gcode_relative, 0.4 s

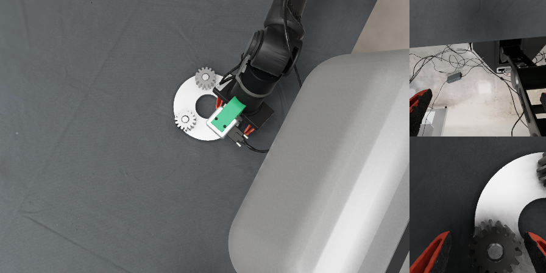R 236 -125 32, 9 34 -94, 96 -28 0, 64. L 131 236 180, -29 1 -96, -13 -99 3, 97. Camera 211 56 924, 7 -14 -99, -90 -44 0

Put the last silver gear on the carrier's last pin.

T1 G91 G1 X-3.2 Y-29.9 Z51.6 A-0.1 B0.3 C-0.2 S66.2
